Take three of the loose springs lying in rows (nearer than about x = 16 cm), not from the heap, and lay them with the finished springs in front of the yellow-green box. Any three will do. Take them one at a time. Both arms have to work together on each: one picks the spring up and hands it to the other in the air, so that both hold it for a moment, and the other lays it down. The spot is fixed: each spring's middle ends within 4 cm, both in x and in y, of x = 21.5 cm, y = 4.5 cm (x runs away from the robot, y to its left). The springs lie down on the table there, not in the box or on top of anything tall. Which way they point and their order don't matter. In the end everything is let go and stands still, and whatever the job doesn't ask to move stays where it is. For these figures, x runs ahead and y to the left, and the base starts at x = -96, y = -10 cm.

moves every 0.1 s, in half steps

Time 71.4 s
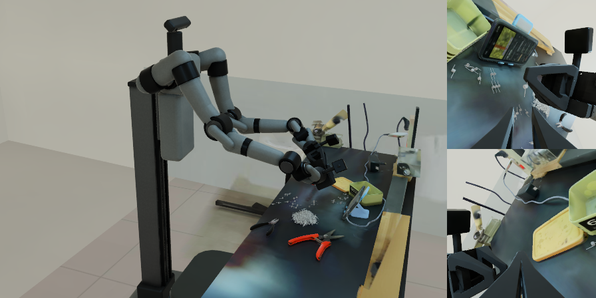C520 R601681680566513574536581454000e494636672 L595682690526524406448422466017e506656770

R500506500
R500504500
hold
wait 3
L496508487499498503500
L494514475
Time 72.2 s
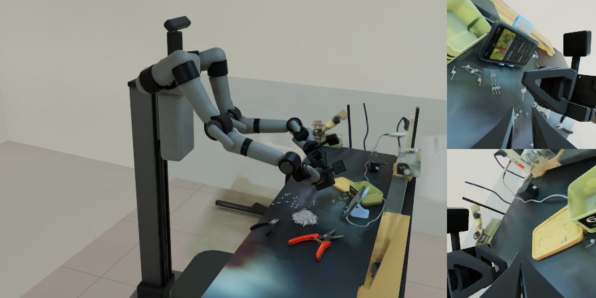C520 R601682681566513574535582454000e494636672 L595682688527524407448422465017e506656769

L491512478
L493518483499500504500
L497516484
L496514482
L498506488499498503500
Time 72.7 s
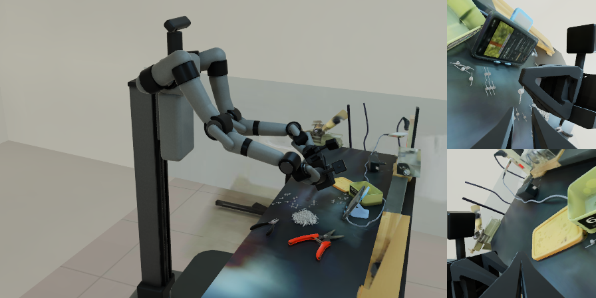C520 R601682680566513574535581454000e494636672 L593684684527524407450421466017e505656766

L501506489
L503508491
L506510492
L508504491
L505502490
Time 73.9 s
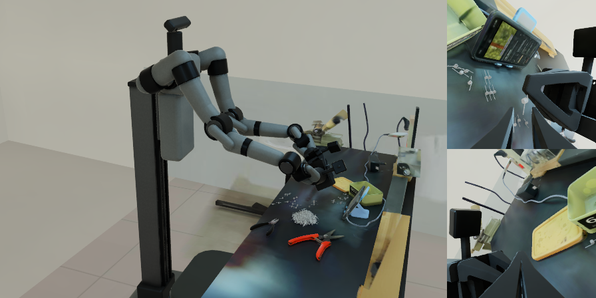C520 R601682680566513574535581454000e494636672 L595686680528524407451420465017e507655763

hold
hold
hold
L500502500500502500483
L500502500500502500483
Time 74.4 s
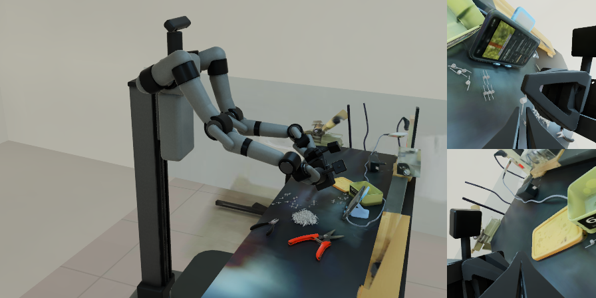C520 R601681680566513574535581454000e494636672 L594686680527524407451420466003e507654763

L501502502500500500494
R498504501
R498504501 L500506500
R498504501 L500504500
hold
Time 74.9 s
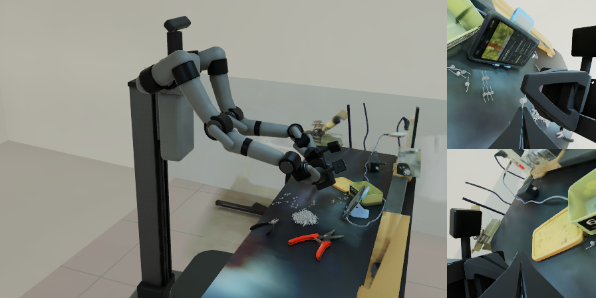C520 R601681680566513574536581454000e494636672 L595685680527523407450420466000e507654763

R498504501 L501504502
R498504501 L501504502
R500504500
R500504500500500500516e504494499
R500506500500500500516
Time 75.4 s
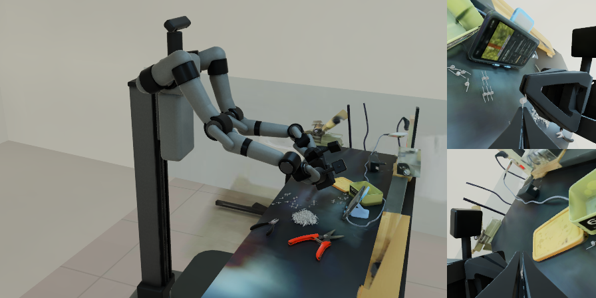C520 R601681681566513574536581454008e494636672 L595685680527523407450420466000e507654763

R500506500500500500513
R501500496
hold
hold
R498508501
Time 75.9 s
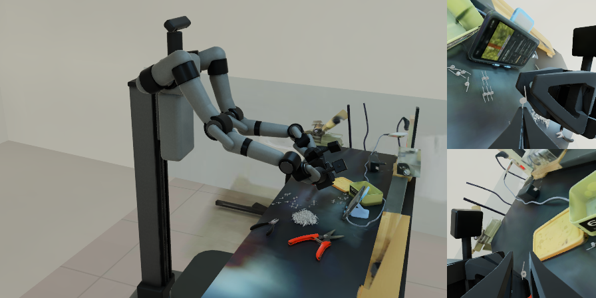C520 R601681680566513574536581454015e493636672 L595685680527523407450420466001e507654763

R498500488501500502516
R498490473500500500516
R480482458485494499510 L504502507514498491500
R463482451472490498500 L509502514529496485500
R452498461467490502500 L516512510536494480500
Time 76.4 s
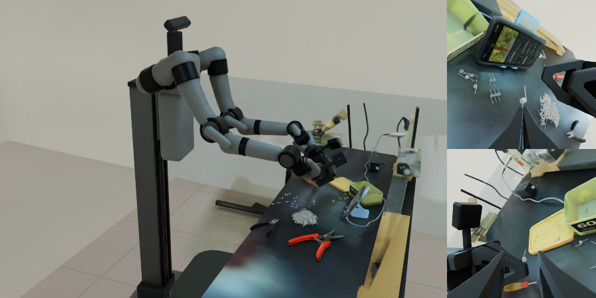C520 R598676673563521575540574446031e489638667 L596685681531532410446428456001e507654764

R447528473469490508500 L522526504536494482500
R447534485469490508500 L526530496536494482500
R453524485468490504500 L528524489534494481500
R455518485465490503500 L525520486533494479500
R452524486466490505500 L519520481533494479500
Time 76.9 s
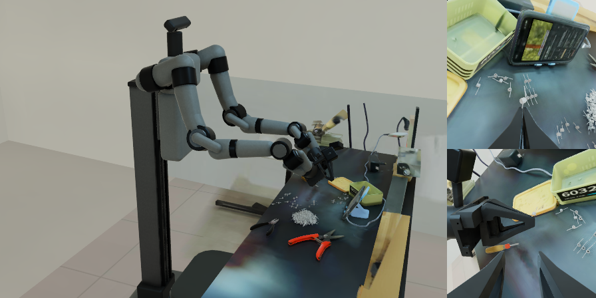C520 R587679669556544571544557431031e478643660 L601693681541552425440455435001e510651761

R450526488466490506500 L520522485534494481500
R450528488466490506500 L519524486532496482500
R453528490466490505500 L519524486533496479500
R453526492468490504500 L515524487533494479500
R452528494468490504500 L508524487534494481500
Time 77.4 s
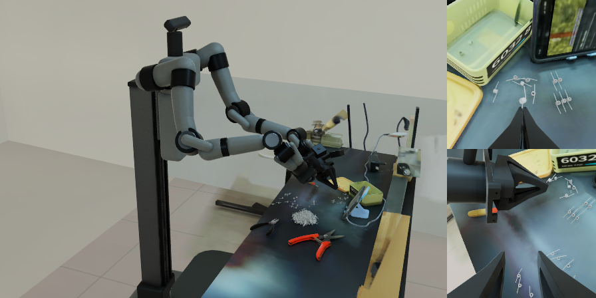C520 R576683668548564560549537421031e469644654 L605701679554564446438486423001e513645754

R452530494466490505500 L507522489532494482500
R453532496466490505500 L505516490519498488500
R453532498466490506500 L503512491505500494500
R458534501466490505500 L503510497
R463534503466490505500 L502510499
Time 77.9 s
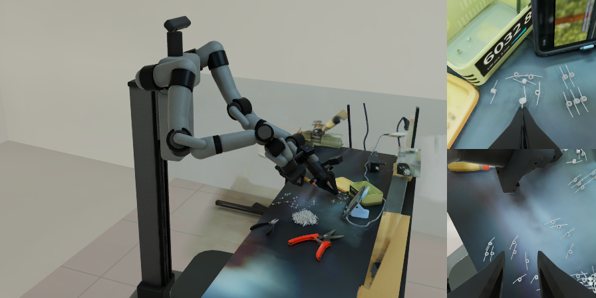C520 R567690668542580542556514419031e462642649 L605705678559566454439500421001e515641749

R473532507468490504500 L501504497
R485526507468488504500 L503500495
R498510501479494500500 L503498497500500500514
R505494496491498499500 L501498497500500500510
R504494492 L501500497500500500508e495508497
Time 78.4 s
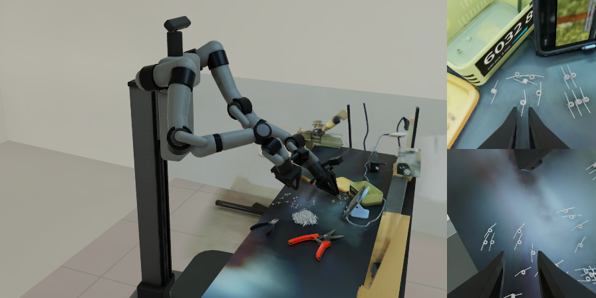C520 R563694670537587531562502421031e461640648 L606705678560566455439500421010e515640748

R503498495
L496502495
L495504497
L496490501
L493478504
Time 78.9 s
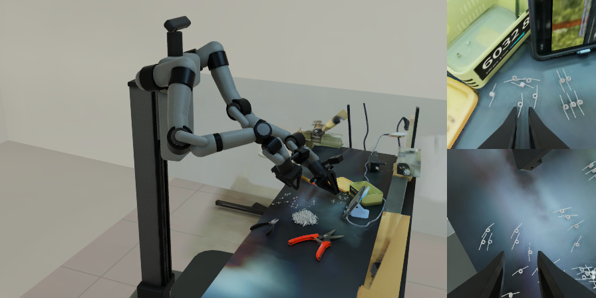C520 R564694669538588530561501421031e462640647 L605702676559566453439499421010e514642749

L493460517487502506500
L494458535475502514500
L491468545470506518500
L488478548470506518500
L487484552470504518500
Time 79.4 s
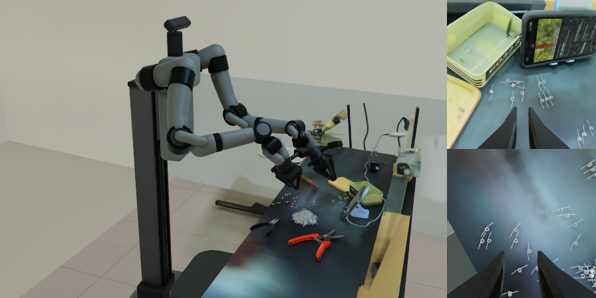C520 R564694669538588530561501421031e462640647 L602691681548559435436473428010e510650760

L487484550468504519500
R502510499497500505500 L484486549468504519500
R506520498494500508500 L485484551470504518500
R513528500492500509500 L485486551470506518508
R514528504494500508500 L486486549469506516508
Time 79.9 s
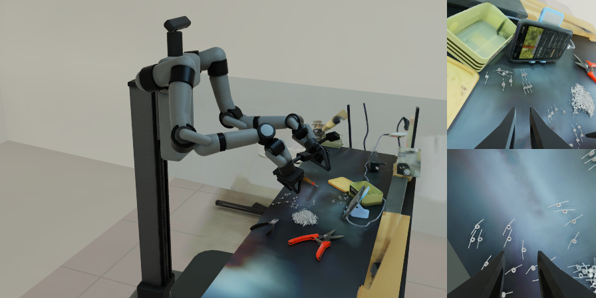C520 R565698667533591525561500420031e465639648 L598684692536544418439444443015e506656769

R509518503498500507500 L492496534482502510505
R508514504497500505500 L492498528486502509500
R506516505497500505500 L491494524484502509500
R504520507497498505500 L494494529484502509500
R504516505 L494500527488502508500
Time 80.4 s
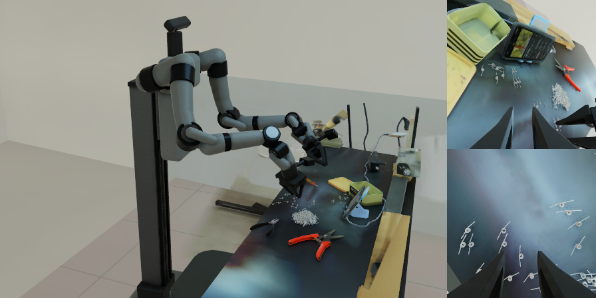C520 R566702667528593522560501420031e469638650 L596682698531534411443432454017e504658774

R504510505499498503500 L495500518493502504500
R502508508 L497500518491500505500
R502508508 L497498518486502509500
R502508508 L496498520484502509500
R502512506 L498500521486502509500
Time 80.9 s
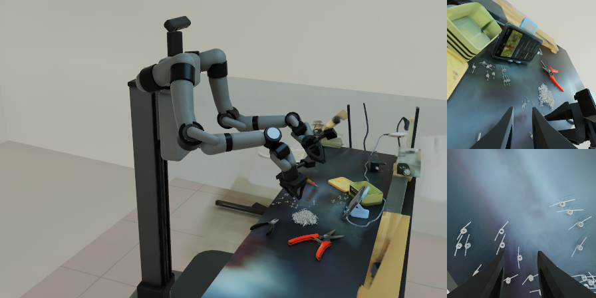C520 R566703667527594521560501420031e470638651 L595680700527525407446424464017e504658775

R502508508 L499502515491500505500
R502506506 L501508510
R502506506 L500506506
R500506506 L502504506
R500506506 L502504506
R501506508 L502504506
R502504506 L502504506
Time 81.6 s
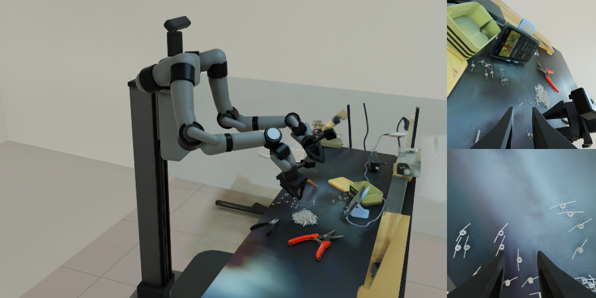C520 R566703667527594522561501421031e471638651 L595680702527523406448422466017e503658776

R502504506 L501504504
L501504502
hold
hold
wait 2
R501506502500500500488
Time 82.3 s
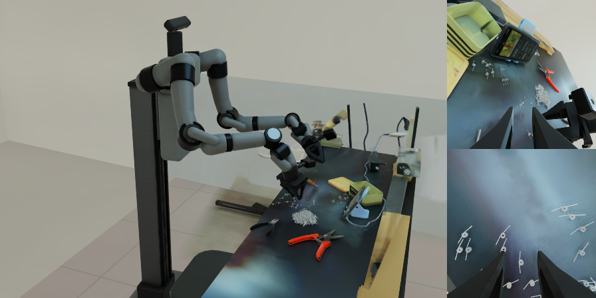C520 R567703668527594522561501421028e471638651 L595680702527523407448422466017e503658776

R502512506500500500488
R502514506500500500493
R501516504
R503514501
R502512499
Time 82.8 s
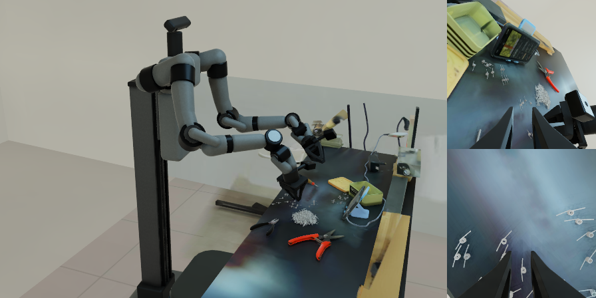C520 R567706669527594522561501421018e471639652 L595680702527523407448422466017e503658776

R502508499
R499504498
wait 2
R499504498
R499504498
R499504498
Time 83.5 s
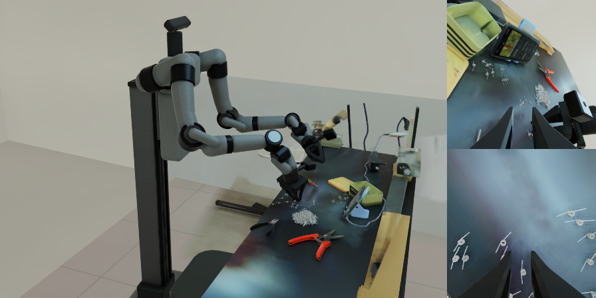C520 R567706669527594522561501421018e472639653 L595680702527523407448422466017e503658776

hold
R499502498500502500482
R500502500500502500482
R500502500500500500493
hold
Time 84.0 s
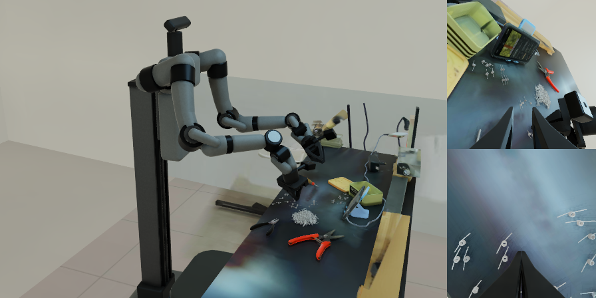C520 R567706669528593522561501421000e471639653 L595680702527523407448422466017e503658776

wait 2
R499490498
R499478498
R508460499514506498500
R521444506530510495500
R530448503536514493500
R527464512536512495500
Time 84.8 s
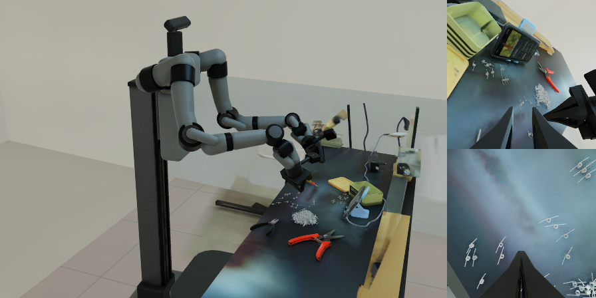C520 R570697667533589533556510417000e471639652 L595680702527523407448422466017e503658776

R529476524539510496500
R533476525538510494500
R538472521537510492500
R541472523537510492500
R539476523538510494500
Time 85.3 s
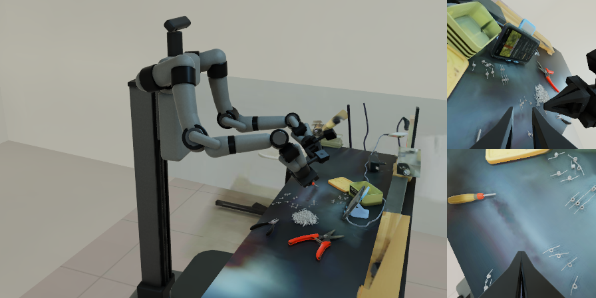C520 R579691671541572556546536419000e475642657 L595680702527523407448422466017e503658776

R541474523537512492500
R543472522537512492500
R545472523537510492500
R544476526537510492500 L501504489
R549466522537510490500 L500504479
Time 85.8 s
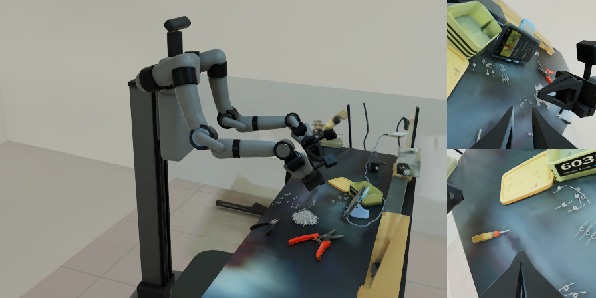C520 R588688674551551569538559429000e482643663 L595681702527524407448422465017e503658776

R551464522536510489500 L500506466
R546468521534510489500 L501502458
R533474519523506493500 L502500466
R528476516519504494500 L505500475
R530476514518506492500 L506502479
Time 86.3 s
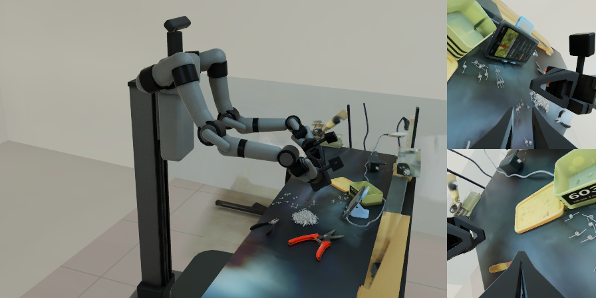C520 R595685677559533574536572440000e488640668 L594681696526523406448421466017e504658772

R527478512517506493500 L503504476
R523482514515504493500 L504502478
R520480510513502494500 L505502482
R520478510517504493500 L503502482
R521478512522506491500 L503502482
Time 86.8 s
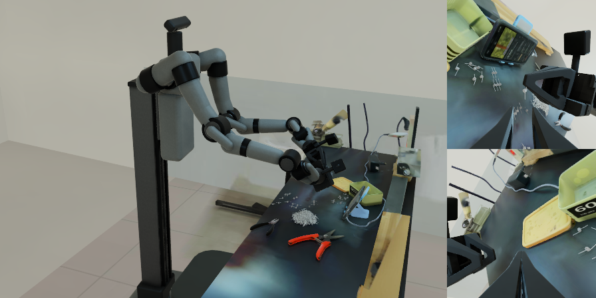C520 R599684679563521575535578448000e492637671 L594682692526523406448421466017e504657770

R519484513525508492500 L502502480
R514486510515504495500 L504502486
R511482507505500494500 L503500491
R511478501500500494500 L505500496
R508482499 L503500497
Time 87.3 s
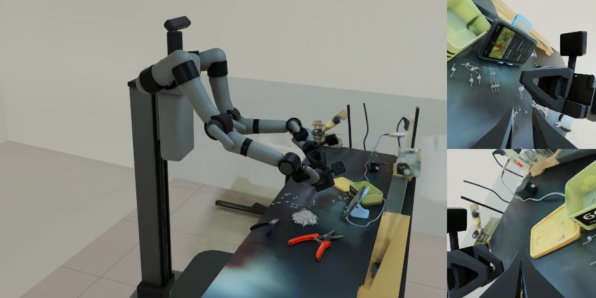C520 R601682680566514574535581454000e494636672 L594682690526523406448421466017e505657769

R504492501 L503502497
L503502497
L503500495
L501500496
hold
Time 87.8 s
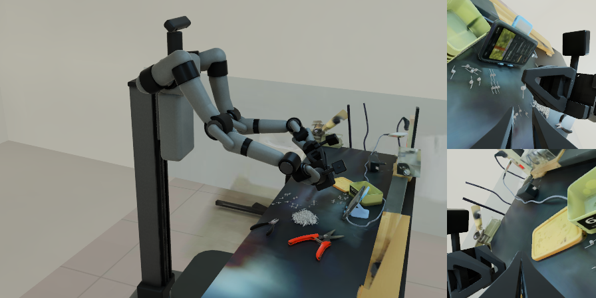C520 R601682680566513574536581454000e494636672 L595682690527523407448422466017e505657769

hold
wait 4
L498508488
L494514475
L493510477
L498506480
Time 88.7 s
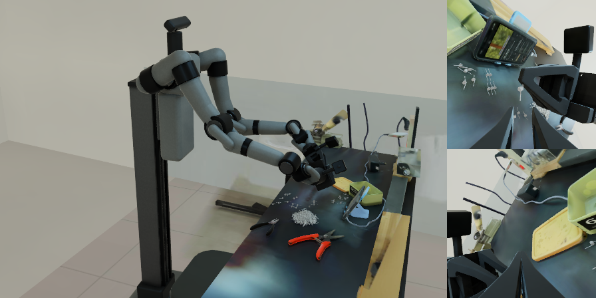C520 R601681680566513574536581454000e494636672 L594683686527523406448422466017e505657767

L501510483
L498510482
L498504486
L503504491
L505506490
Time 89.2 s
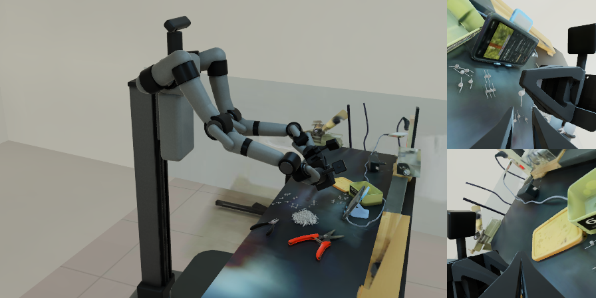C520 R601681680566513574536581454000e494636672 L594684683527523407448422465017e505656765

L505504488
L505502488
L505502488
L503502491
L501500496
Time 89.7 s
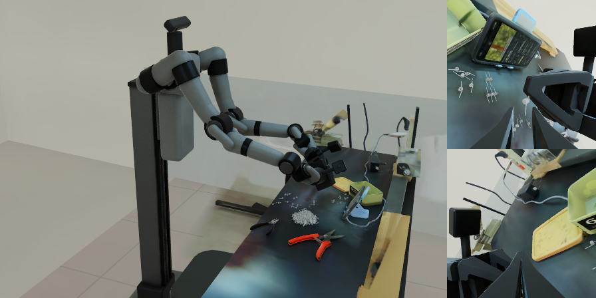C520 R601681680566513574536581454000e494636672 L595686680528524407448422464017e507654763

hold
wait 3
L497498499
L496498499
L496502499
hold
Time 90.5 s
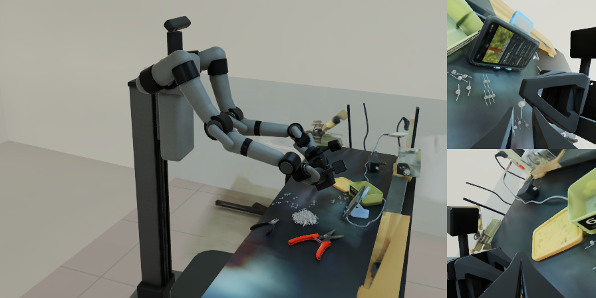C520 R601681680566513574536581454000e494636672 L595685680528524407448422465017e507654763

L496506499501500502483
L497506499501500502483
L497506499501500502494
L497506499
L497504499
L497504499
L497504499
L497504499
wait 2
R502500499500500500516
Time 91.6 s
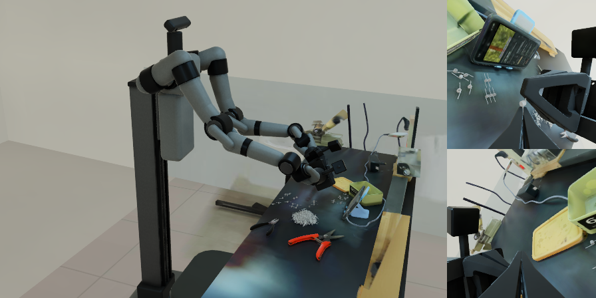C520 R601682680566513574536581454002e494636672 L595685680527524407448422464000e507654763

R502500499500500500516
R499500498500500500513
R501498497 L506502505
L506502506
R499504498 L506500505
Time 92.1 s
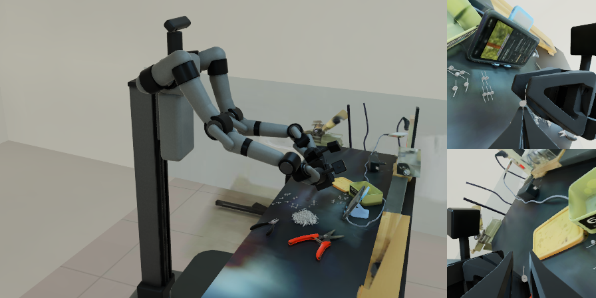C520 R601682681566513574536582455015e494636672 L594685679527524407448422465000e507654763

L503500503
R500492485500500500516
R498486473500500500516
R482486451485504500510 L505500509512498492500
R467488437472508505500 L507500517527496485500
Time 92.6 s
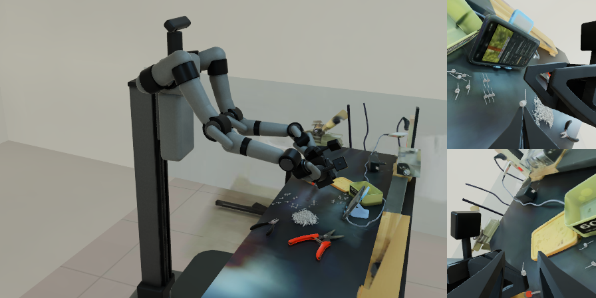C520 R600676675567517572536578449031e491638670 L595684680529527408446425461000e507654763

R455506439464510507500 L516514518536494482500
R449528451468510510500 L521528512536494482500
R449530457468510510500 L524536509536492482500
R453520458467510508500 L526532504536492482500
R455516458465510509500 L525530498534494483500
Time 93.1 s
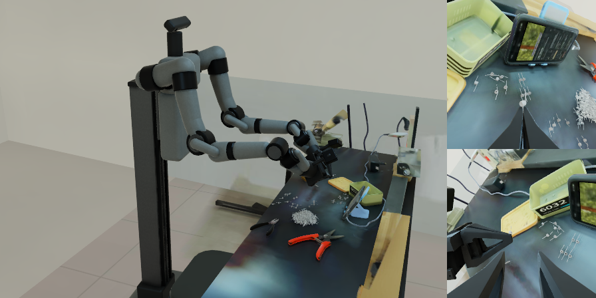C520 R591677662571540557526560425031e477649667 L600690683539549422440449438000e509653763

R455520458465510509500 L523528495534494481500
R453522458467510508500 L520526491534494481500
R451524459467510508500 L518528492534494481500
R460522466465510509500 L517530495534494481500
R467520477465510509500 L515528493534492481500
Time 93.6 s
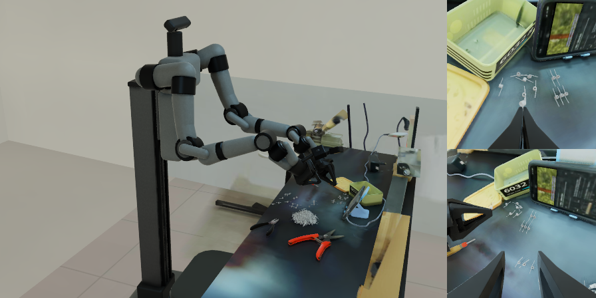C520 R581679653573558536516536408031e468654665 L605698682551562441438480424000e512648758

R482514491481506506500 L510528493534492481500
R491512497495502504500 L508526493534494481500
R492514496 L505520494520498490500
R494512495 L503514495505500496500
R495512497 L504510499
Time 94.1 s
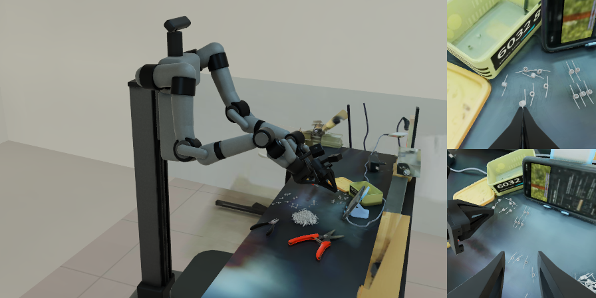C520 R580679652573561531515531406031e467655665 L605704681559566454439499421000e513645752

R495512497 L502512499
R495510497 L503508501
R496508499
R497506499 L501498497499500498514
L501498497501500497510
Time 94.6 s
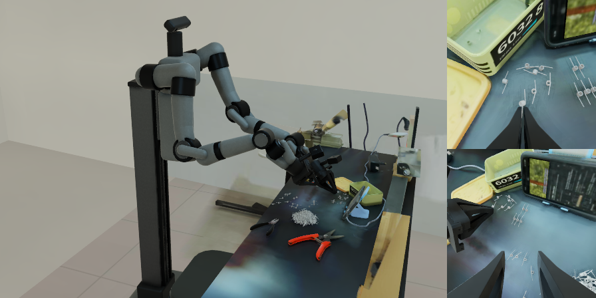C520 R580680652572562531514531406031e466655665 L605705681559566454439499421006e513644752

L502502499502500499508
hold
hold
hold
L499488503
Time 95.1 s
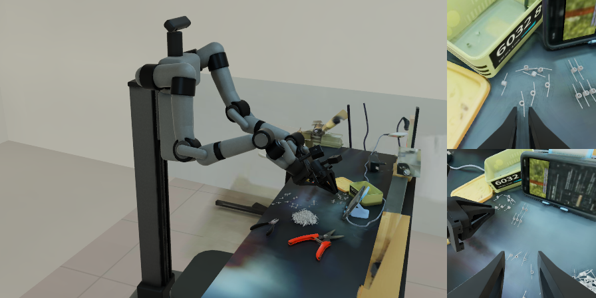C520 R580680652572562531514531406031e466655665 L606705681559566454439500421010e513645752

L495476504
L484456516
L472458532
L473476534e469542529
L473488534503500503520e467538521
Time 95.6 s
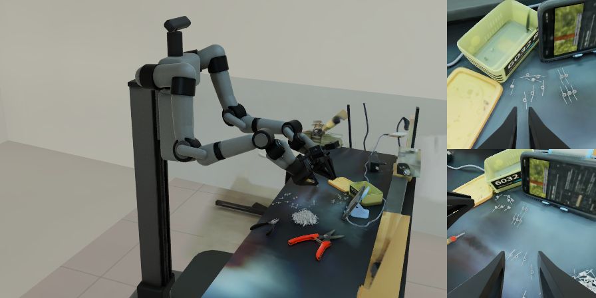C520 R580680652572562531514531406031e466655665 L603692684560565454439500421014e509650758

L469492529501500504520
L474488523501500502512
L478494522
L476502516
L480504517
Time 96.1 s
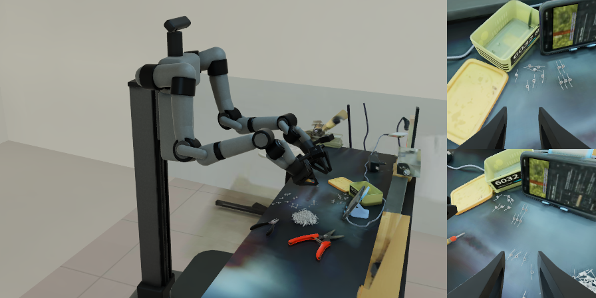C520 R580680652572562531514531406031e466655665 L599687689560565454439500420029e505655762

L481504514
L482506510e482516502
L482504510e481516500
L482506510
L487502504
